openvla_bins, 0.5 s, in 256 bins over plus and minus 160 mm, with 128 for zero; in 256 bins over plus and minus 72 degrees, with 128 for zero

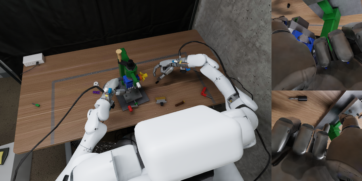R 137 -86 1101, -43 81 40, 41 57 -71, 28, tips -62 -144 232, -59 -183 233, -30 -144 134, -9 -147 131, 10 -154 122. L -48 -19 1010, 60 18 78, -44 -74 51, 56, tips -67 136 225, -68 208 227, -30 153 127, -9 155 124, 10 161 115. Camera 993, 0 -54 -84

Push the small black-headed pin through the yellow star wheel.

143 134 163 172 131 89 73 128 128 128 128 128 128 128 128 128 128 128 128 128 128 128 128 128 128 128 128 128 35 128 128 128 128 128 128 128 128 128 128 128 128 128 128 128
